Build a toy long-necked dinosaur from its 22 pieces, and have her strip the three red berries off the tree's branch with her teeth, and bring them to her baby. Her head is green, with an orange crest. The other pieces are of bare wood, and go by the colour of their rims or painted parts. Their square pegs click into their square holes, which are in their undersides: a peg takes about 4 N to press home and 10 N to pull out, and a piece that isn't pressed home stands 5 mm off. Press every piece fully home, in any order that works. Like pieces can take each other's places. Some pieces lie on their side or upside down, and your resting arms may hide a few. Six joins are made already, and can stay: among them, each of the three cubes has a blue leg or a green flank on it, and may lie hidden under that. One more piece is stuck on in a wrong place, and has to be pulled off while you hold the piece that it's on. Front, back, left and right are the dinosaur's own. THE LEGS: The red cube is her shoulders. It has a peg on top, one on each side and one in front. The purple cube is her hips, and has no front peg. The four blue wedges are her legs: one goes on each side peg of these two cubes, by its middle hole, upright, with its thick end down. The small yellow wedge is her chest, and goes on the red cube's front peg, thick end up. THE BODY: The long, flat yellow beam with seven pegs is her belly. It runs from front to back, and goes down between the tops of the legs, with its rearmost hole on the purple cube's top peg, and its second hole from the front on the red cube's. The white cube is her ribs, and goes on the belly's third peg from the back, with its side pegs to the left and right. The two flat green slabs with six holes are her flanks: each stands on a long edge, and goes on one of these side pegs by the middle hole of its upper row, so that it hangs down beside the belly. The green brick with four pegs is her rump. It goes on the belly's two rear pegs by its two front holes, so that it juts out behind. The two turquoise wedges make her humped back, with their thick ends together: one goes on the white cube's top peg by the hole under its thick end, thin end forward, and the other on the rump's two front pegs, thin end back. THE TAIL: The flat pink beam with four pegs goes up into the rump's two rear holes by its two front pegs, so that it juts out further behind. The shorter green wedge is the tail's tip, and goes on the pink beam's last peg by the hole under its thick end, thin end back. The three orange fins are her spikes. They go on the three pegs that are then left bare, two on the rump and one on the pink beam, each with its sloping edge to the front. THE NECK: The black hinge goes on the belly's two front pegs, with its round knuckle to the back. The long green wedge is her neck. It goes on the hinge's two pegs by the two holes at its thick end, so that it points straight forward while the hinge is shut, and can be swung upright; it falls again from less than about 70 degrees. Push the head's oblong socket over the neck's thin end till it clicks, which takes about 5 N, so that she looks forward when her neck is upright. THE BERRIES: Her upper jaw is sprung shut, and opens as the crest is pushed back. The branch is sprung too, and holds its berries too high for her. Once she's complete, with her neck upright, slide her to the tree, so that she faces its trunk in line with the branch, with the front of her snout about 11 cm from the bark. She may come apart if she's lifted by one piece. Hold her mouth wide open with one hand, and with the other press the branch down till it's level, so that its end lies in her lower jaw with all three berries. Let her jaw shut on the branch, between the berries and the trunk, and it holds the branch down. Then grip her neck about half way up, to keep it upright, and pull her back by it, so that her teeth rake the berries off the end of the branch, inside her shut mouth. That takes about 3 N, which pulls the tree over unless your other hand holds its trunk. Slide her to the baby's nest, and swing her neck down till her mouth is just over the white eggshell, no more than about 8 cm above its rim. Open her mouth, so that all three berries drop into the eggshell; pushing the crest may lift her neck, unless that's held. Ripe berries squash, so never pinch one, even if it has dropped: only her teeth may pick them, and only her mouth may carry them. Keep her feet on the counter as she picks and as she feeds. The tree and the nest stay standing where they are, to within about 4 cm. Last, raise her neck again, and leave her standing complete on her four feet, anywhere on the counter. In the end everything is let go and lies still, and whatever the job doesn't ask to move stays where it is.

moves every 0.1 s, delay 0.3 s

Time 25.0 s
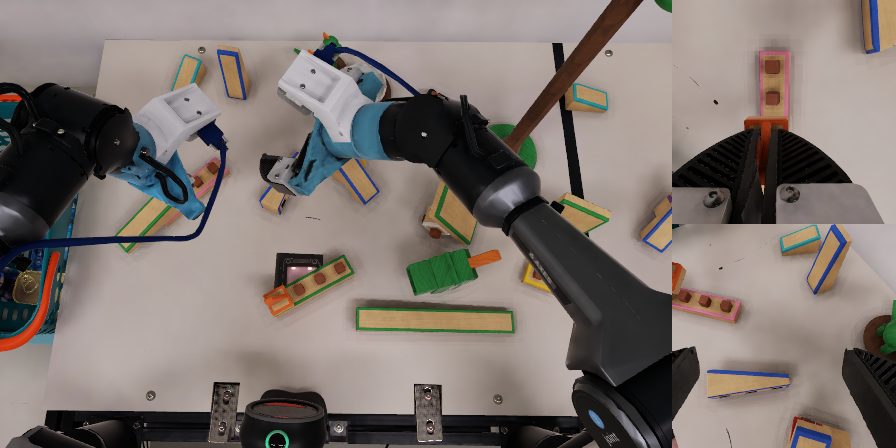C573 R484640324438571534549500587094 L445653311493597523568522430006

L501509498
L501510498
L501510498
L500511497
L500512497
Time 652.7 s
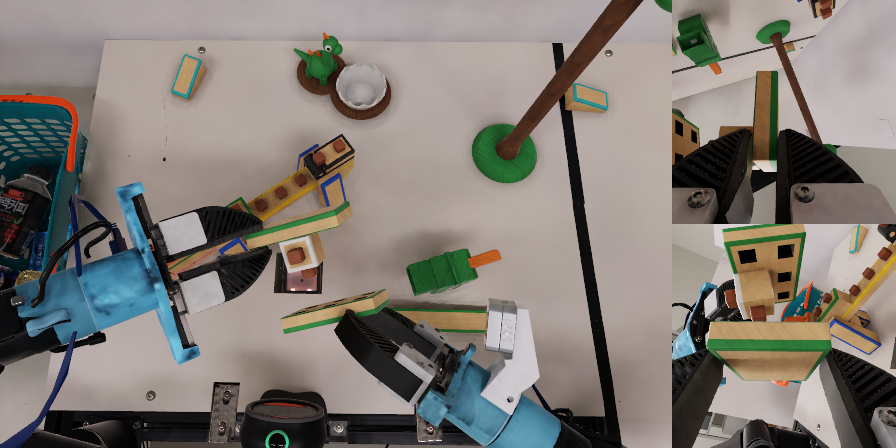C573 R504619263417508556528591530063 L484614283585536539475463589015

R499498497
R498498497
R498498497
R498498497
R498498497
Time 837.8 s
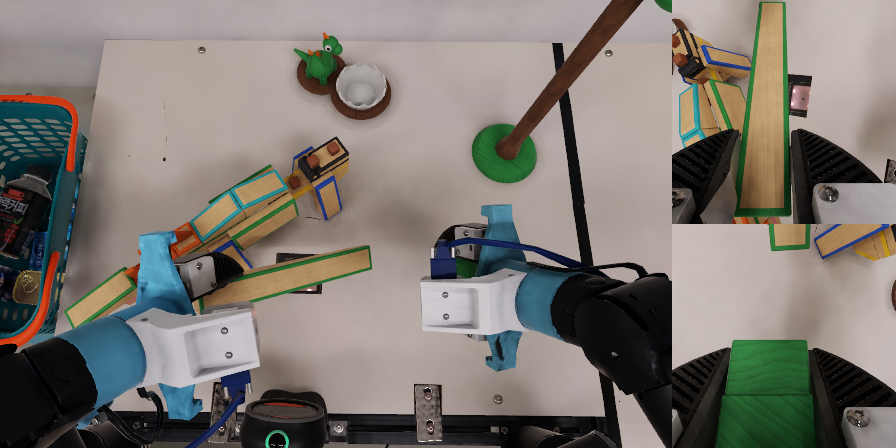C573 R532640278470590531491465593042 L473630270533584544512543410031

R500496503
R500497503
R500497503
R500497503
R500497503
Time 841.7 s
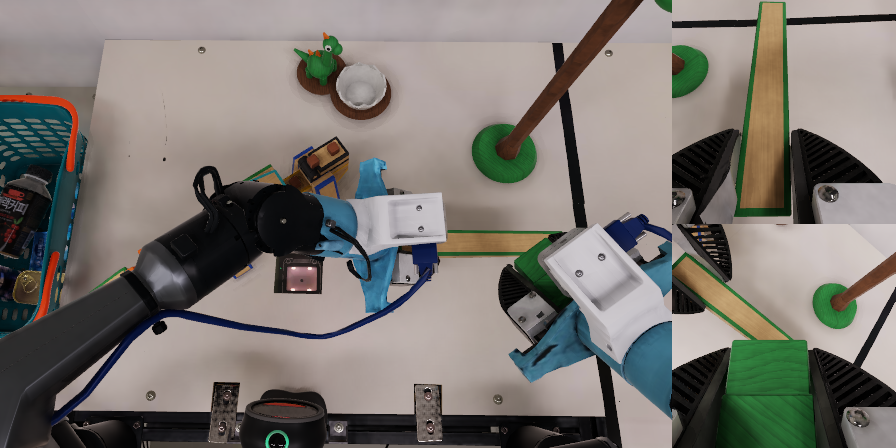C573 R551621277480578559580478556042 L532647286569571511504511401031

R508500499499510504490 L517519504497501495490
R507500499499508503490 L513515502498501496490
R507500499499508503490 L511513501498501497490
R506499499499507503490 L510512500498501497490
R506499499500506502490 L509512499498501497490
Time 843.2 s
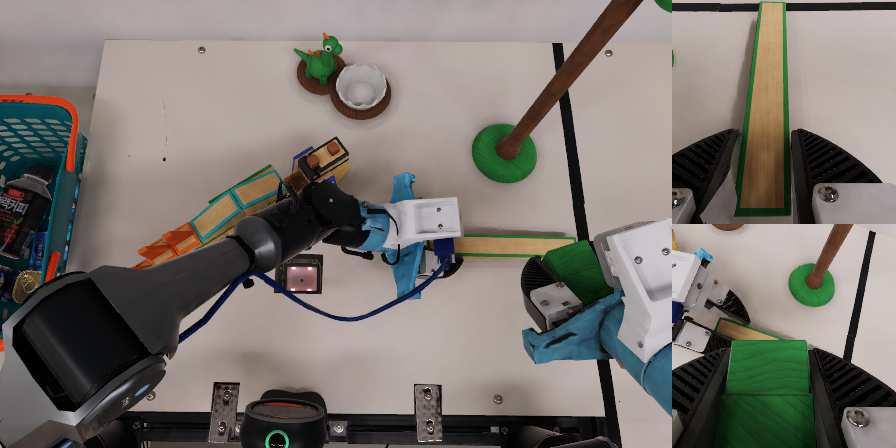C573 R556618277488577563594489531042 L543668291575566505502506400031

L502498496
L502498496
L502498496
L502497496
L502497496
L502498496
L501498496
L501498496
L502497496
L501501495
L501504495
L501506494
L501507494
L500507494
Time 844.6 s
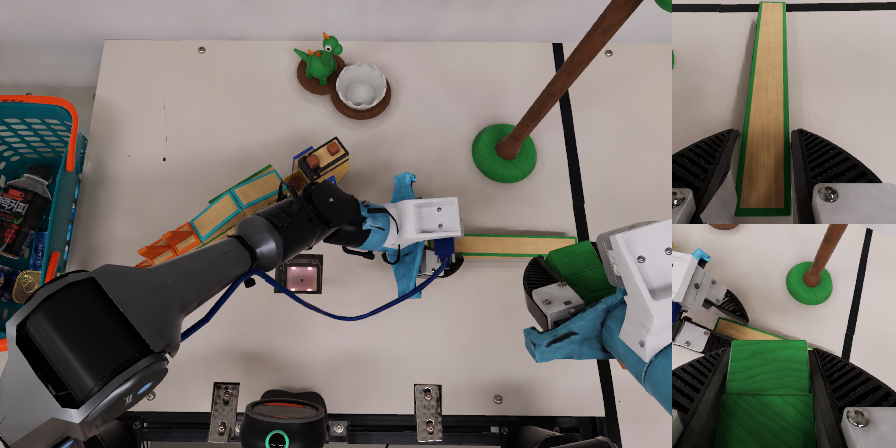C573 R557618277489577563595489530042 L544668291576565506502506400031

L500506494497500500490
L499506493497500500490
L499506493497501500490
L500505493497501500490
L500503493497501499490
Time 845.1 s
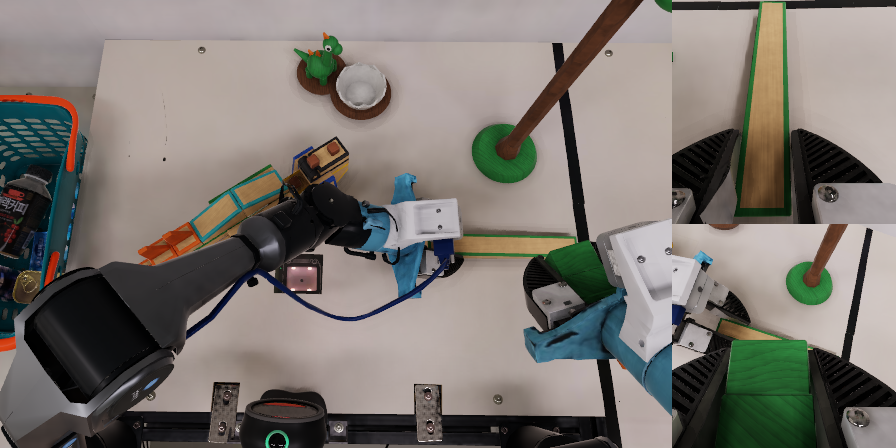C573 R557618277489577563595489530042 L544670291576565506502506400031

L500503493497501499521
L500503493497501500521
L499502492497501500517
L499503492497501500500
L499503492497501500500
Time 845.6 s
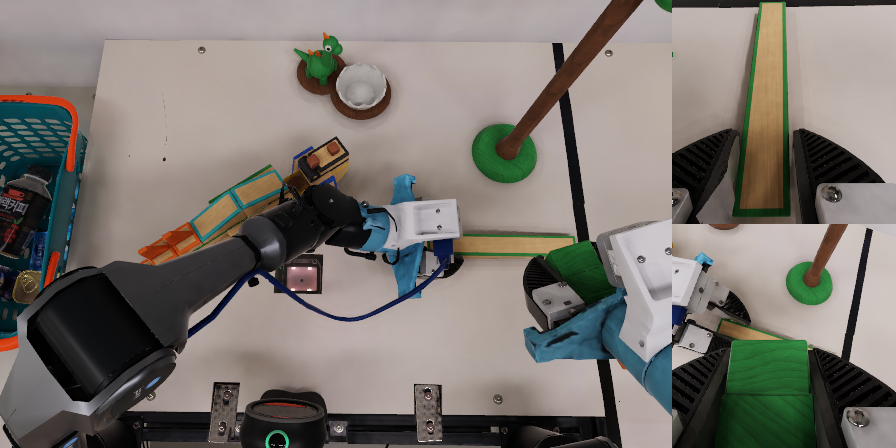C573 R557618277489577563595489530042 L544671291576565506503506400049

L499503492
L499503492
L499503492
L500502493
L500501494
L501500495
L501500495
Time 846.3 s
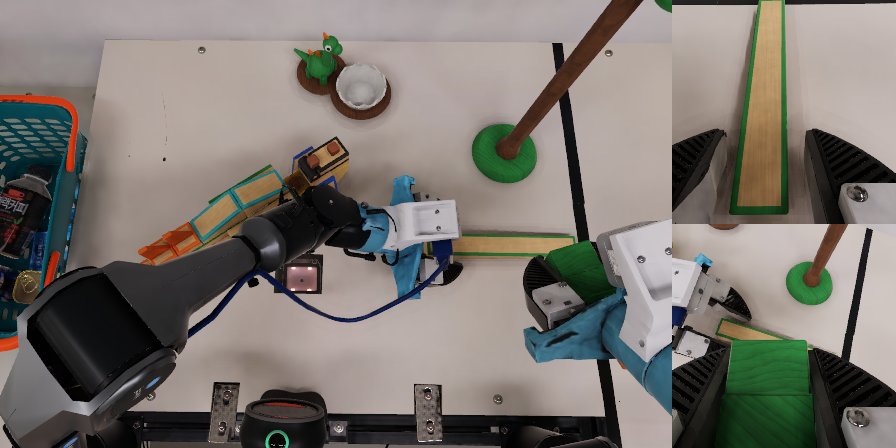C573 R557618277489577563595489530042 L544671291576565506503506400050

L501500495
L501500495
L501500495
L501500496
L500500497
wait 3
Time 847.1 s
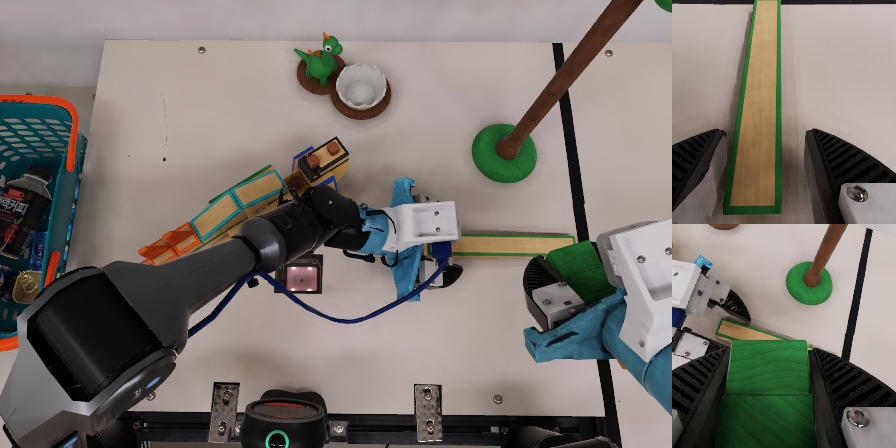C573 R557618277489577563595489530042 L544671290576565504502504400050

hold
R508489504503503501490 L490492499
R517479508505507501490 L479484499
R525477513508509501490 L477470501
R527482515509510501490 L479460504501500498500
R521489513508508501490 L485465504
R510492510506504501490 L505474504501500496507
R503496506504501501490 L523481503501500495507
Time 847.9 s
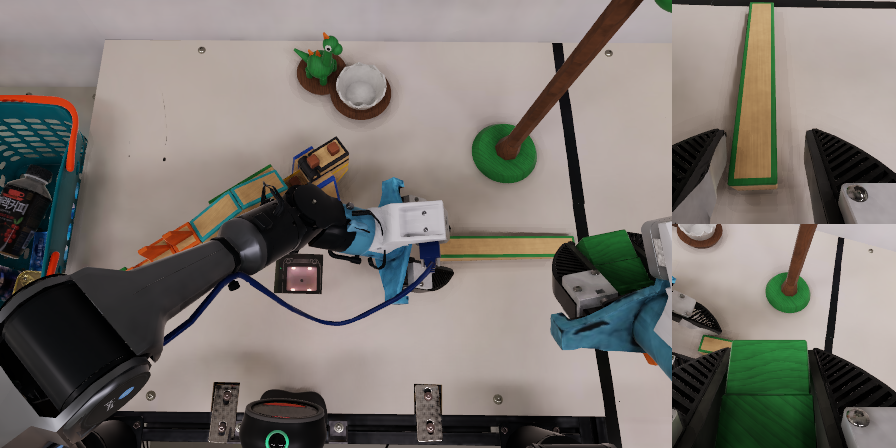C573 R565612280496572569598488518042 L538664289576564503502503400050

R500499504 L533482504502500494500
R499499503 L539494504501500494500
R499500503 L540507505501499495500
R499501503 L538515507501498496500
R499501503 L528513508502498497500
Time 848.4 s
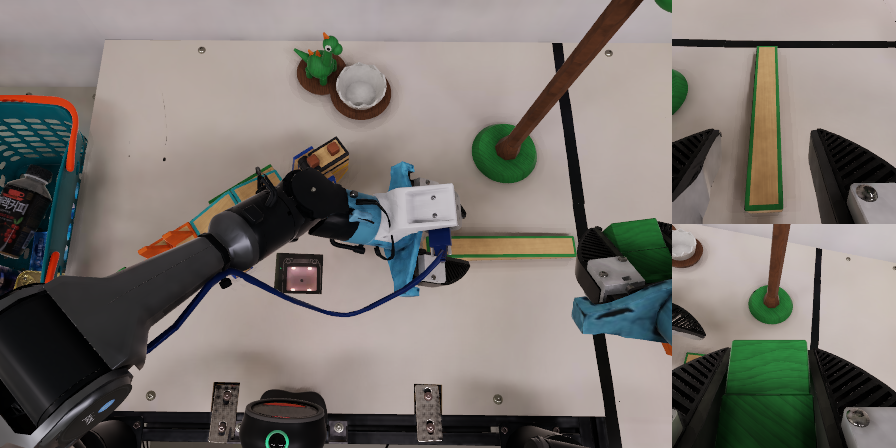C573 R568610281498569572598489514042 L546655289581559502501503400057

R499501503 L523511509503498498500
R499501503 L521508510503498498500
R499500503 L519507509503498498500
R499500503 L517507508503499498500
R499500503 L514506507503499499500
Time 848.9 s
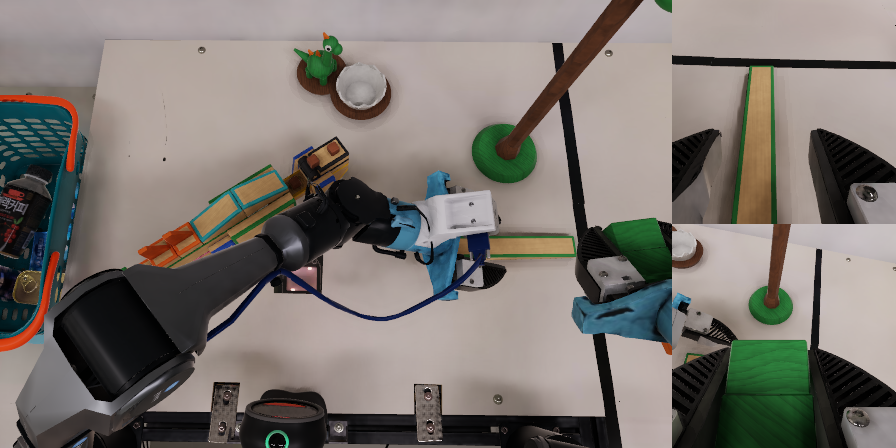C573 R568610282498569572598489514042 L558662289583556502502501400057

R499500503 L511504508503499499500
R499500503 L510503507503498499500
R499500502 L510503507503498499500
R499500503 L510503507503498499500
R499500503 L509503507503499499500
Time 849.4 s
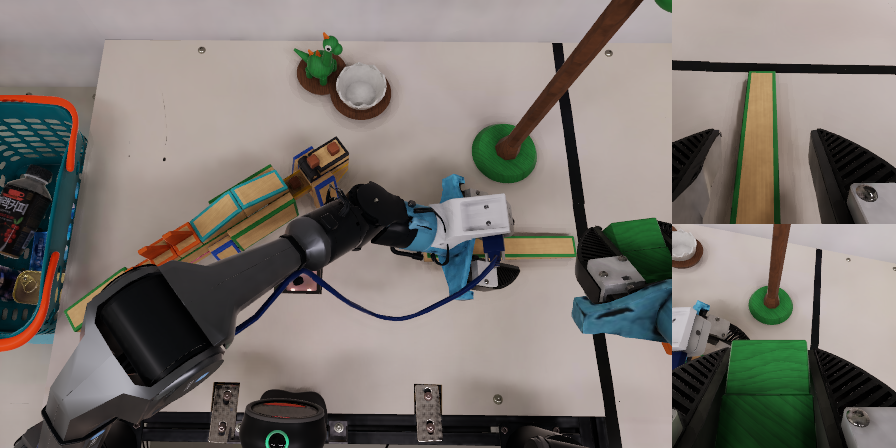C573 R568610282498569572598489514042 L563666289584554502502500400057

R499500503 L507501507503499500500
R499500503 L504499507503499500500
R499500503 L503498507503499500500
R499501502 L502499506503499500500
R499501501 L501499506
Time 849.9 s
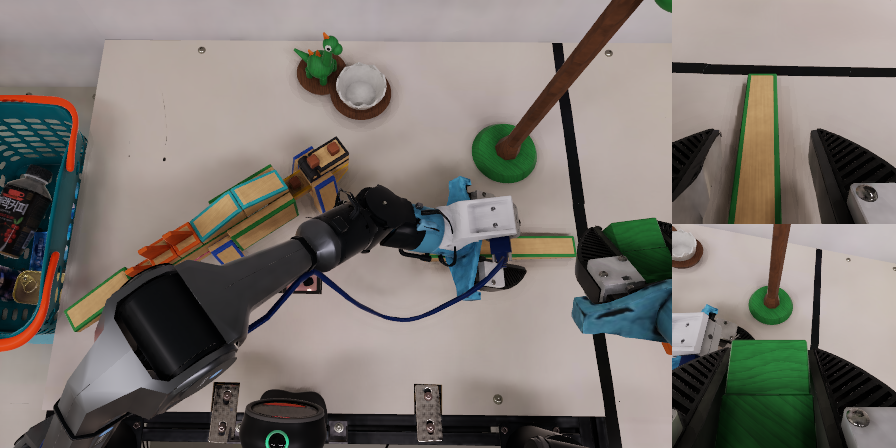C573 R568610282498569573598488514042 L565667290584554502502501400057

L501500506
L501500506
R500501502 L501500506
R500501502 L501500506
L501500506
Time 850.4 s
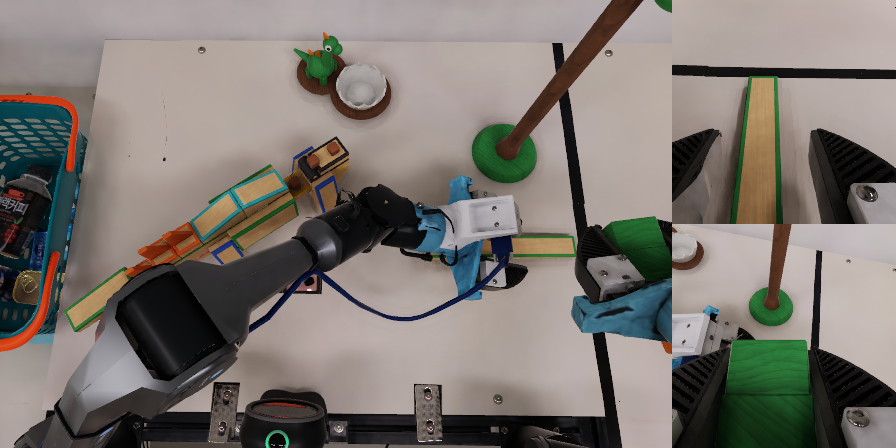C573 R568610282498569573598489514042 L566667290584553502502501400057

L501499505
L501499504
L500499502
hold
hold
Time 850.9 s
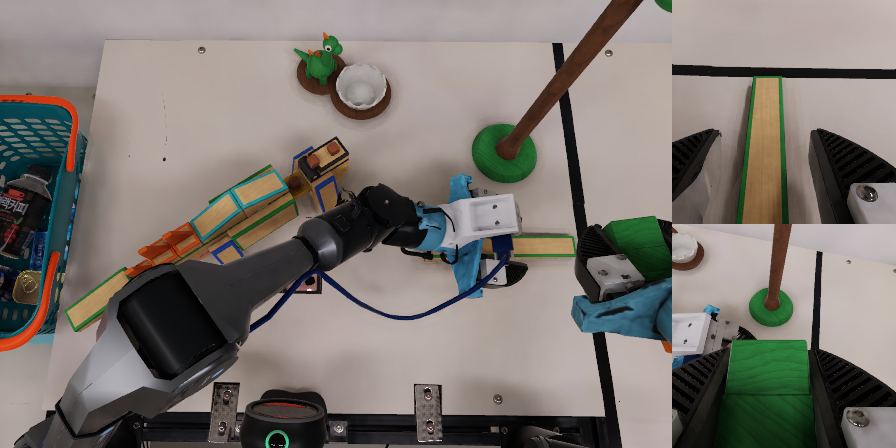C573 R568610282498568573598489514042 L566667291584554504503502400057

L508504501501499500500
L514508501
L517510500500498501500
L515509499
L510506500
